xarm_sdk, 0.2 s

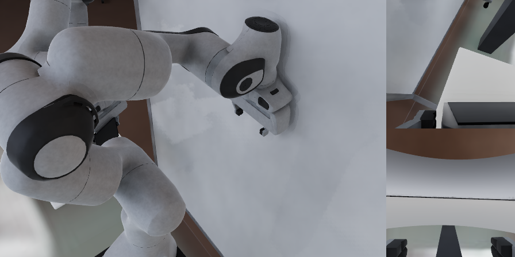R 337 -257 496, 4 -1 -100, -3 -100 1, 78. L 210 353 59, 5 -32 -95, -94 -33 6, 28. Camera -191 -673 1172, 43 53 -73, 78 -63 0
right.set_servo_cartesian([336.7, -256.6, 496.5, 179.5, -2.4, -1.8])
right.set_gripper_position(850)
left.set_servo_cartesian([210.1, 352.9, 59.3, 176.2, -18.7, -69.3])
left.set_gripper_position(306)

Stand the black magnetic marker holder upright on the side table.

left.set_servo_cartesian([212.9, 357.7, 61.9, 176.3, -18.1, -69.7])
left.set_gripper_position(299)
